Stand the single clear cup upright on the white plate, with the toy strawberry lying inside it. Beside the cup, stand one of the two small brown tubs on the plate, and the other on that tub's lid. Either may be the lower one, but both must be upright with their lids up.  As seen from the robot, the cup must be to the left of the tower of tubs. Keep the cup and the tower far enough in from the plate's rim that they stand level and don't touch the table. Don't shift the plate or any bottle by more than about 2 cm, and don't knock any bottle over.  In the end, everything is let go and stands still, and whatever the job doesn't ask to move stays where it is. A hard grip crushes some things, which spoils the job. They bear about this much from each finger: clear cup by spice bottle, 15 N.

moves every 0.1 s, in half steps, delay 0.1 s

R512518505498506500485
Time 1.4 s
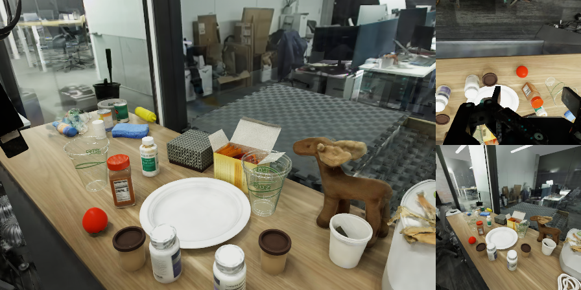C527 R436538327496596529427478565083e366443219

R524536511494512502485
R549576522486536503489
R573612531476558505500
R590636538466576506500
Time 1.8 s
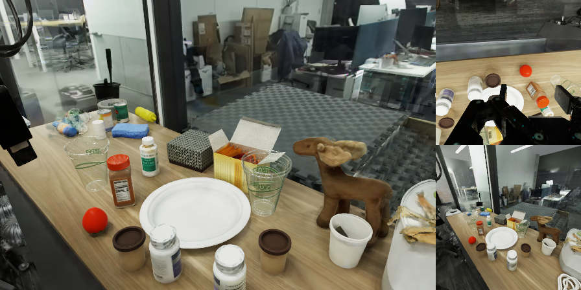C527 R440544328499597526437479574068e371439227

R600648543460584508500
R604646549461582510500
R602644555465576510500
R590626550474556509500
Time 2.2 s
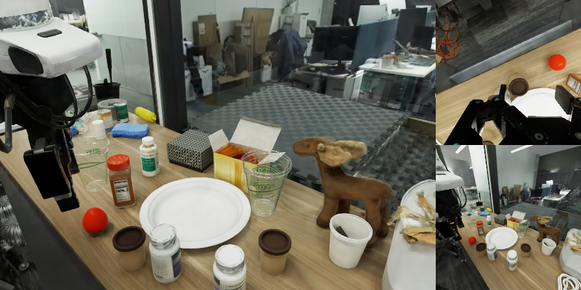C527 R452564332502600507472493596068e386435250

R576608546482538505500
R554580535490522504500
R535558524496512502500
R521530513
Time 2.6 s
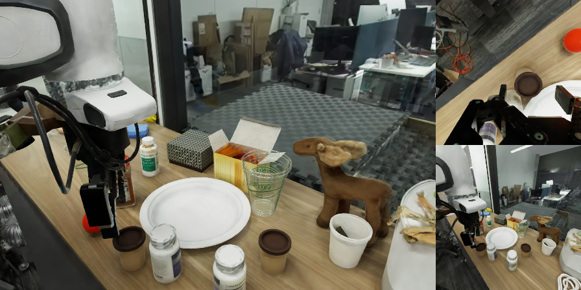C527 R460579337499600500487500599068e401437266

R514512507
R510500502
R508496502
R508498500
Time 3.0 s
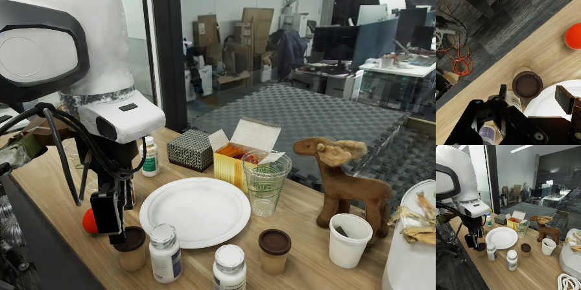C527 R460580338499600500488500599068e405438269

R506498500
R504500500
hold
hold
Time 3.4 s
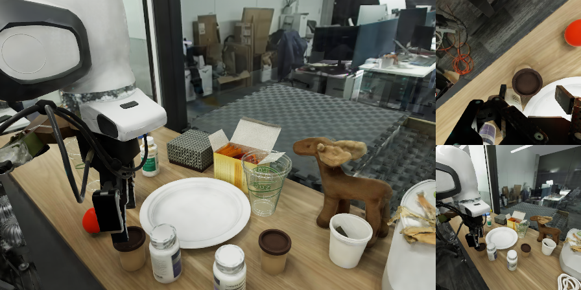C527 R461580338500600500489500599068e405438268

hold
hold
R500518500
R502536500
R504554500
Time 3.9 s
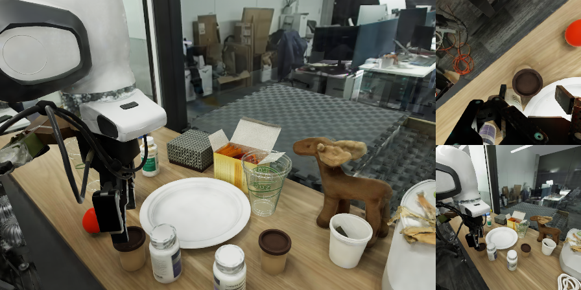C527 R461581338500600500489500599068e406439270

R504566500
R504560500
R504550500
R506528500
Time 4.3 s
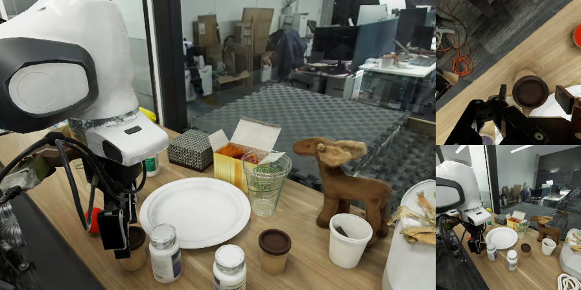C527 R461590338499600500489500599068e410441273

R508512500
R508502500
R506498498
R506498498
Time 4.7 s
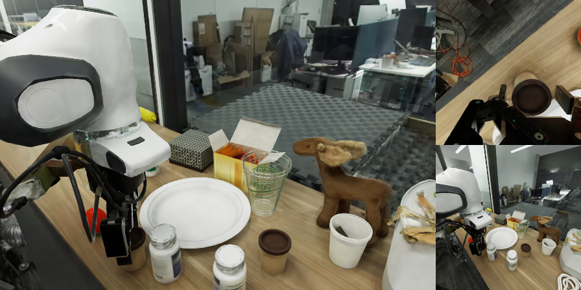C527 R461591338499600500489500599068e412442275

R504500496
hold
hold
R496500502
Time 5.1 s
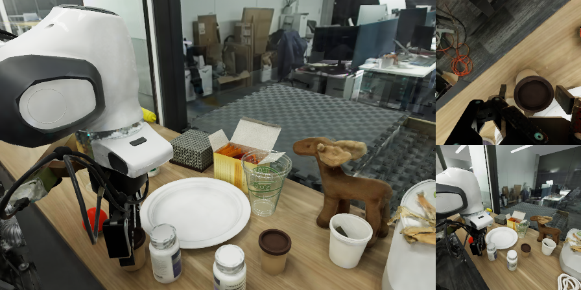C527 R462591338500600500489500599068e412442275

R496500502
hold
hold
hold
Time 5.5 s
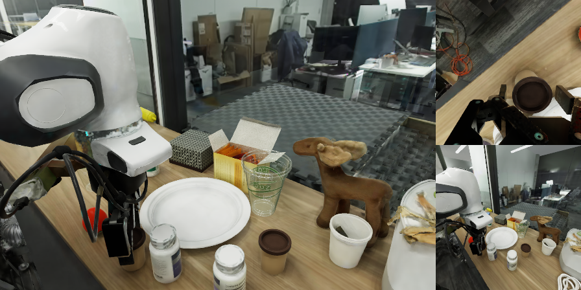C527 R462591338500600500489500599068e412442275

hold
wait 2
R498500498500500500460
R498500498500500500460
R498500498500500500460
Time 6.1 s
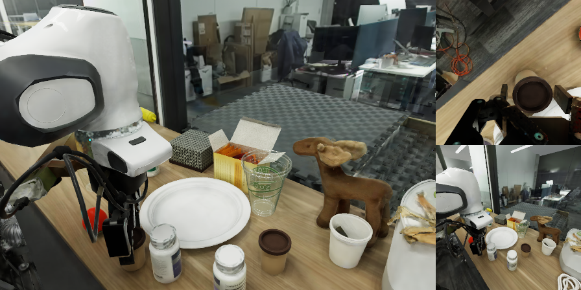C527 R462591338500600500489500599056e412442275

R498500498500500500460
R498480498500500500460
R498460498500500500460
R498410498500500500460
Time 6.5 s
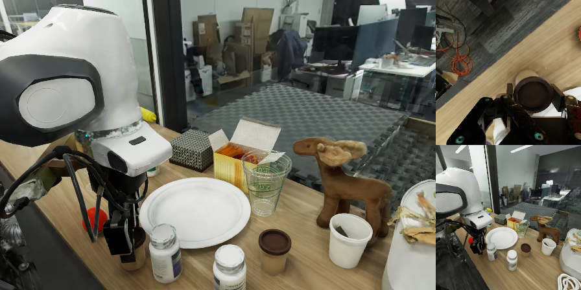C527 R462591338500600500489500599051e411441274

R496362498
R502332502
R508318510
R542360538500492502490
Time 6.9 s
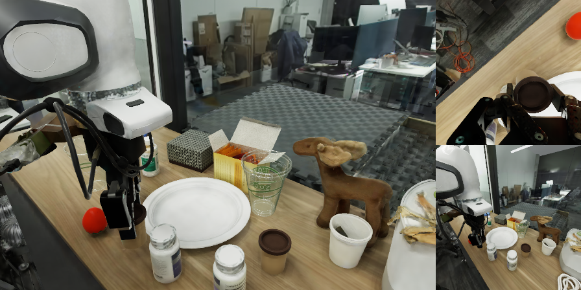C527 R464576338502600499490501600051e405438269

R575408564500490504490
R610472587500486506490
R636520600498484508490
R642568601496484510490
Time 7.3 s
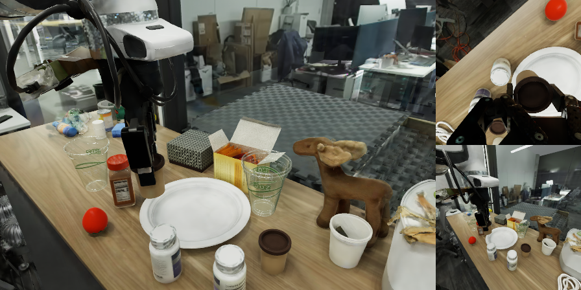C527 R476560348504600502486499599051e405439268

R640598597496486510490
R601616571494490508490
R566620549496492506490
R537604530498494504490
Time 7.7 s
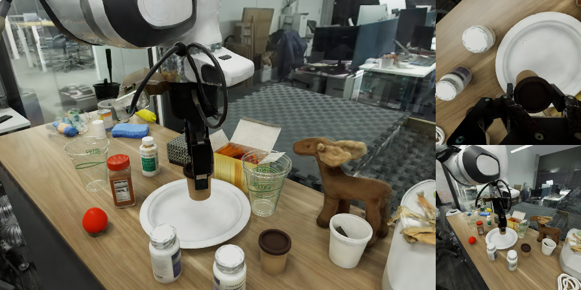C527 R491575357501600500483500598051e420448281

R523582521500494502490
R517556515500494500490
R516540511
R514526509
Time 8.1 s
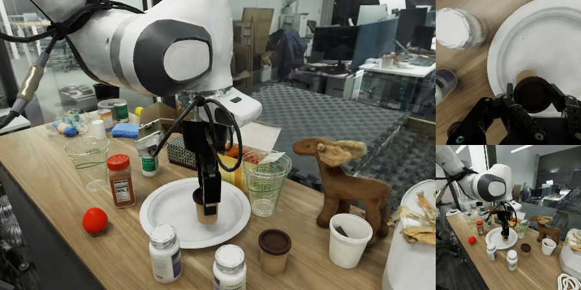C527 R492587359500600500482500598051e426454286

R512522509
R512516509
R512514509
R512510509
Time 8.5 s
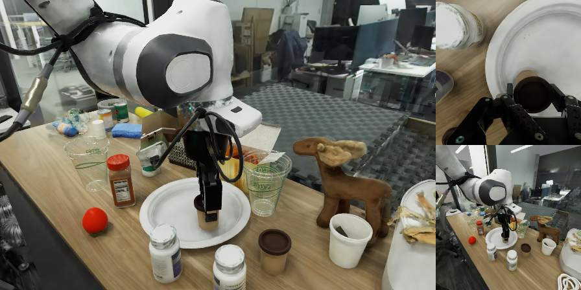C527 R492590359500600500482500598051e427455287

R512506509
R510504508
R510502508
R508502506
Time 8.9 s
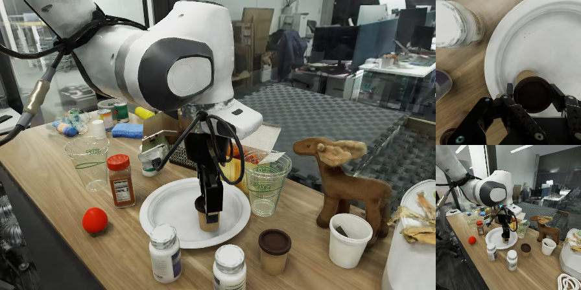C527 R493590359501600500481500598051e428456288

R506502504
hold
hold
hold
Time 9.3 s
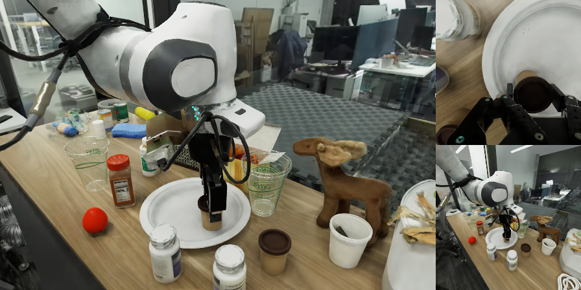C527 R494591360501600500480500598051e428457288

R496498498
R496498496
R496498496
R498498496
R496498496
R498498496
R498498498
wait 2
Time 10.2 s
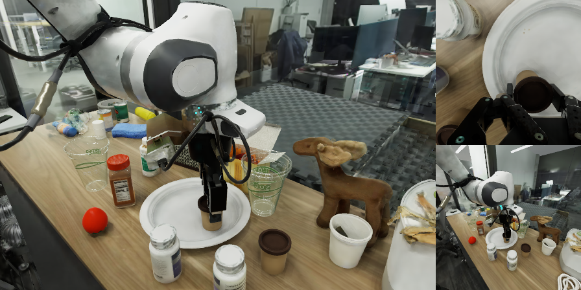C527 R494591360501600500480500598051e428457288

hold
R498498500500500500517
R498498500500500500517
R498480500500500500517
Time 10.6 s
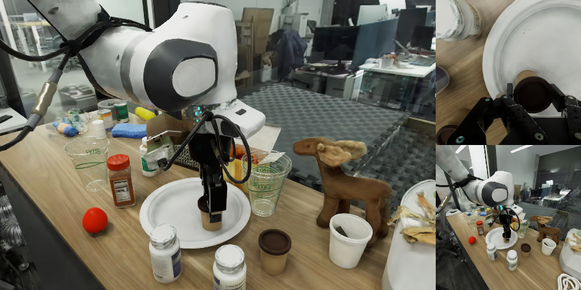C527 R494591360501600500480501598054e428457288

R498462500500500500511
R500424498
R500396498
R521400475
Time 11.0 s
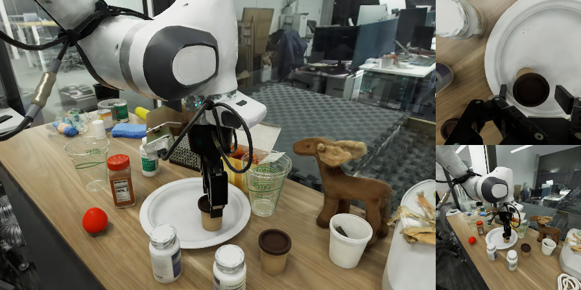C527 R495584360501600499480501598068e426454286

R540416454502496502500
R570460421502492502500
R595496398504488504500
R599518396504488504500
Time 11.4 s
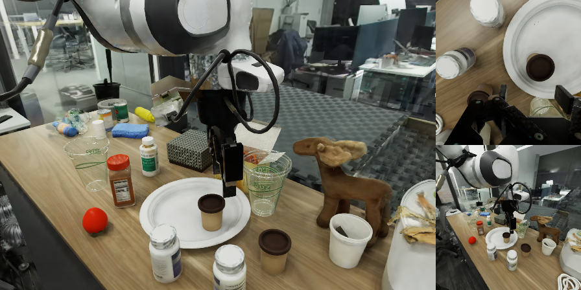C527 R501573353502600498477503597068e424450282

R592528408504488504500
R573530435506492504500
R558532461506496504500
R537536488506498502500
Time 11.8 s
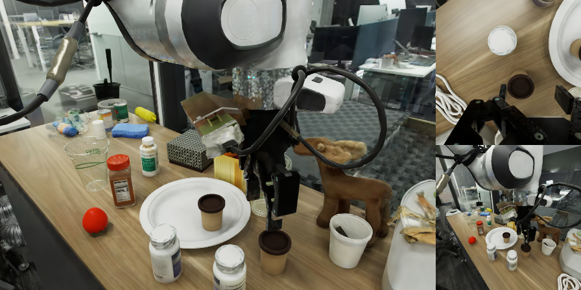C527 R516575335501600497472504596068e429451278

R522538505506498502500
R511532517508500502500
R509524518508500500500
R511518519508500500500
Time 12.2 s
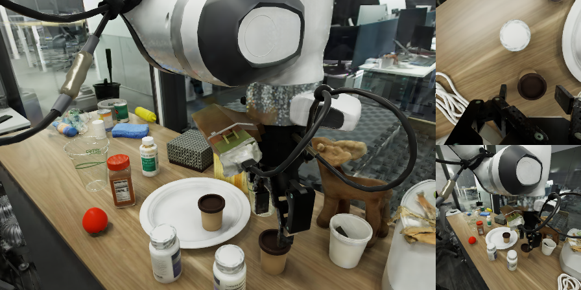C527 R517578333500600496471504596068e431453278

R511512519508500498500
R511512519508500498500
R509512518508502498500
R507512514506502500500
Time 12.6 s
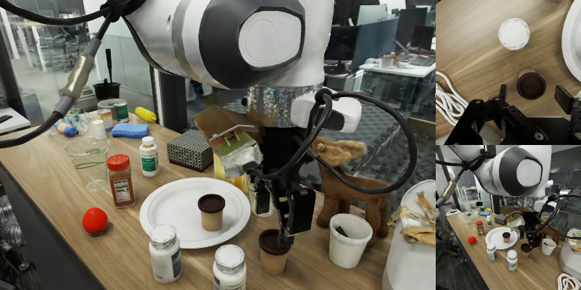C527 R517579334500600497471503596068e431453278

R506510510
R504506506
hold
hold
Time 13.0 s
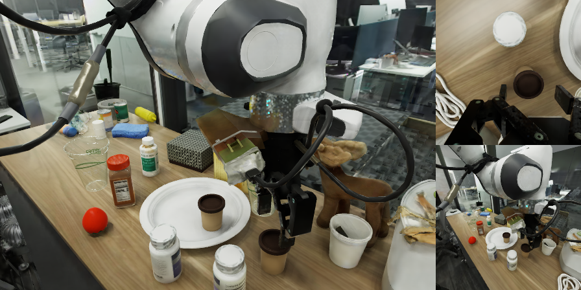C527 R518580335500600499472501596068e432454279

hold
R498498498
R498498498
R498498498
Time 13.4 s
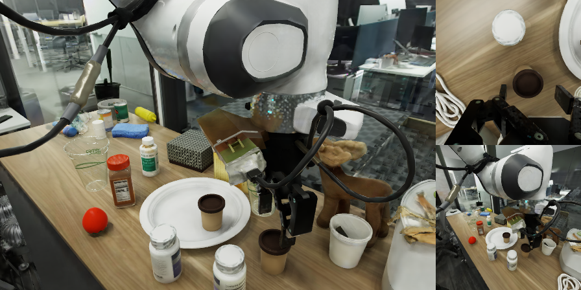C527 R519580336500600499472501596068e433455279

R498498498
R496498498
R496498498
R498498498
R498498498
R498498498
R498498498
R498498498
R498498498
R498498498
R500516500
R504532502
R504552502
R506570504
R508568504
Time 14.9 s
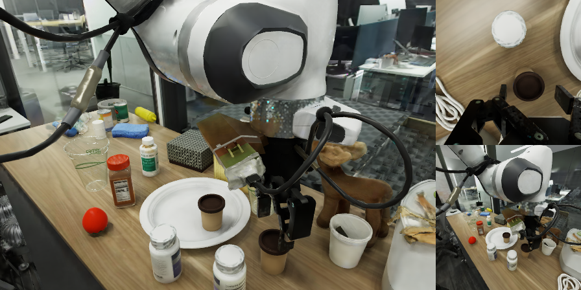C527 R518584335499600499472501596068e434456279

R510560504
R512540505
R512522505
R514512505
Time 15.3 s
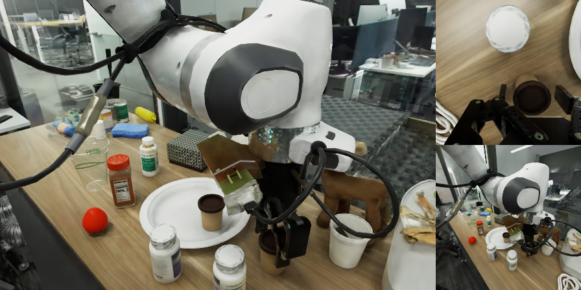C527 R517590335499600499472501596068e436459281

R514508505
R514508505
R512508505
R510508504
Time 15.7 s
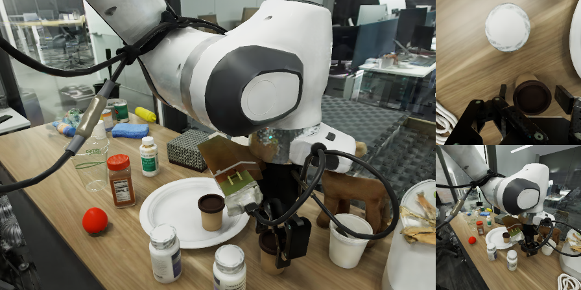C527 R518590336499600499472501596068e436459281

R508508502
R506506502
R504504500
hold
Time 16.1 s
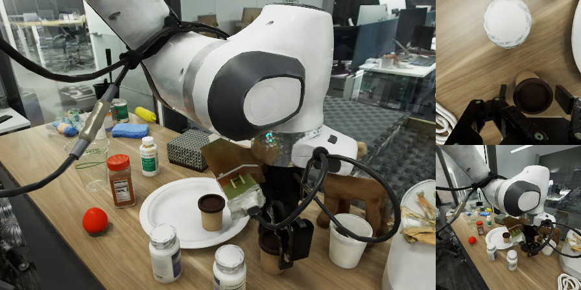C527 R519592336500600499472501596068e437460281

hold
hold
hold
hold
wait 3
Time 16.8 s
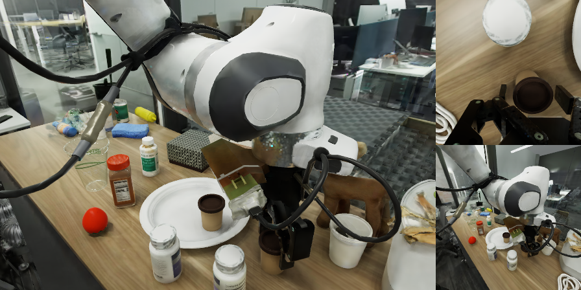C527 R519592336500600499472501596068e437460282

hold
R498498500500500500460
R498498500500500500460
R498498500500500500460
R498498500500500500460
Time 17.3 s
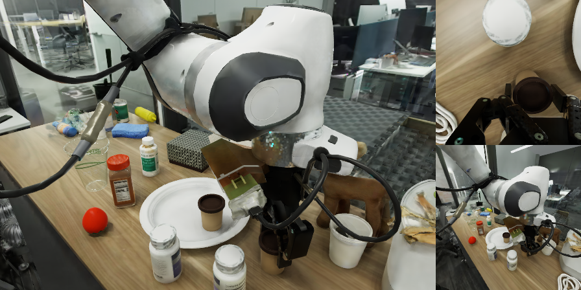C527 R519592336500600499472501596053e437460282

R496476500500500500460
R496456500500500500460
R475414521500496500460
R450380540500494500490
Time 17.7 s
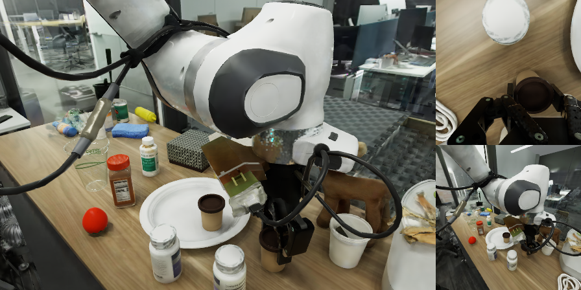C527 R520590337501600500472501596050e436459281

R411376570500490502490
R380386591500488502490
R370420590498492504490
R372450580498494504490
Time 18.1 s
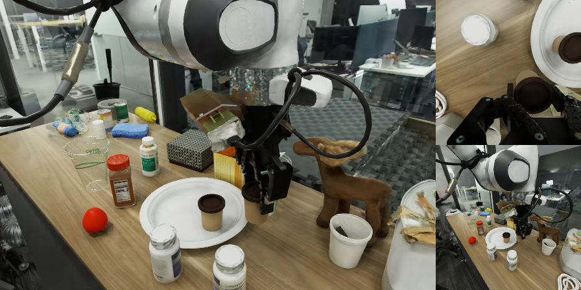C527 R508572351502600501464500593050e427452281

R401486554
R426510533
R455524510
R476530499
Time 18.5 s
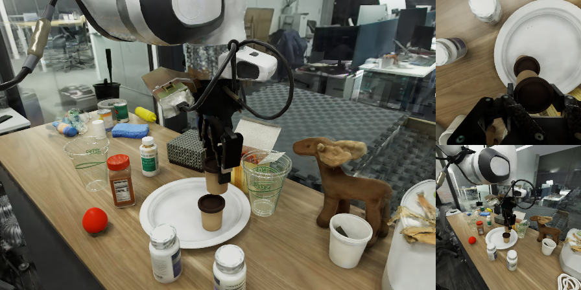C527 R495571360500600500462500592050e422450283

R490530496
R498528498
R500524500
R502520500
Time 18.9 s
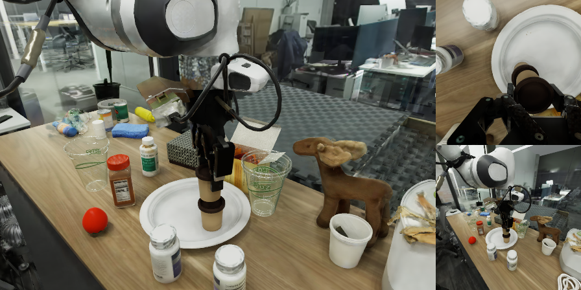C527 R494575360499600500462500592050e423451284

R502514500
R502508498
R502504498
hold
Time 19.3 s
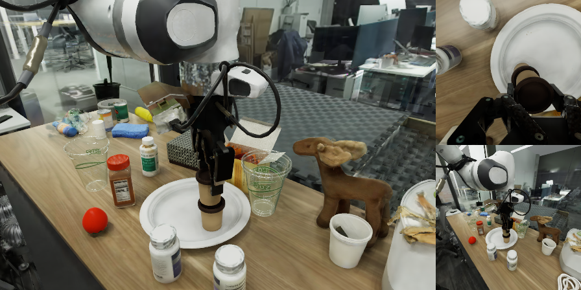C527 R494576360499600500462500592050e423451285

hold
hold
hold
hold
hold
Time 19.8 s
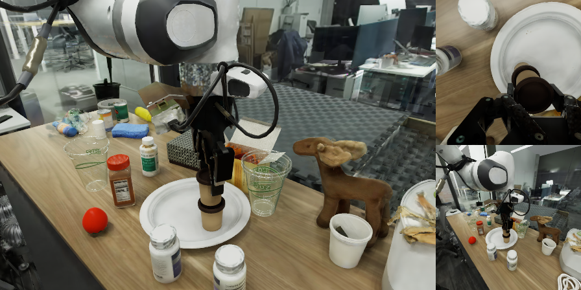C527 R494577360500600500463500593050e423451284

hold
hold
hold
hold
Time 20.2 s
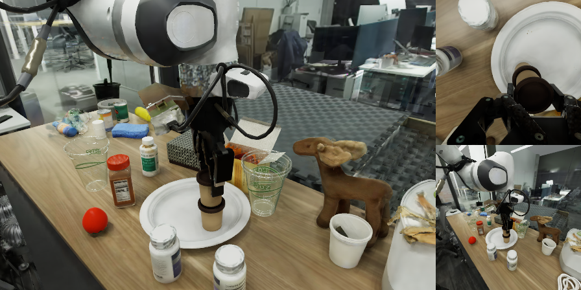C527 R494577360500600500464500593050e423451284

hold
R498498500500498500518
R498498500500498500518
R500476500500498500518
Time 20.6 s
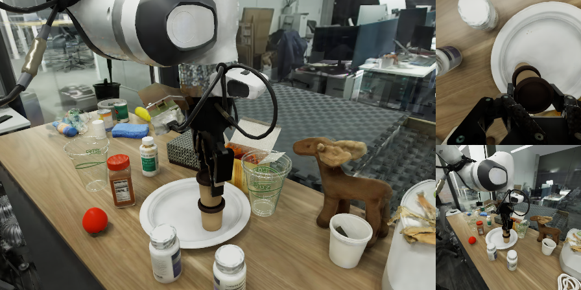C527 R494577360500600500464500593056e423451284

R500456500500500500512
R490426498
R476402495
R424424491
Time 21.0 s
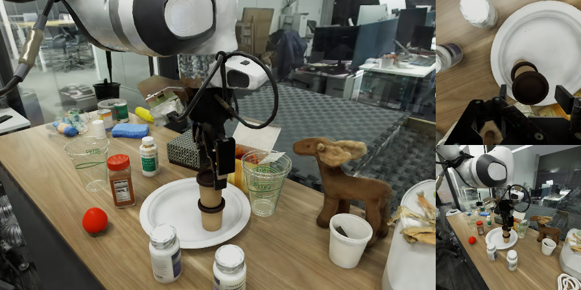C527 R494570361502600501463500593068e420449282

R376454488
R329494482
R301518477
R295528475
